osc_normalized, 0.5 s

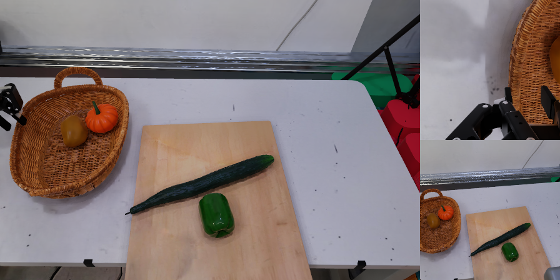R 352 442 109, 17 -21 -96, 62 -74 27, 39. Camera 149 -203 627, 57 31 -76, 49 -87 1

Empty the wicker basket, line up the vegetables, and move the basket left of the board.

[0.352, -0.223, 0.116, 0.100, 0.118, 0.178, 0.10]
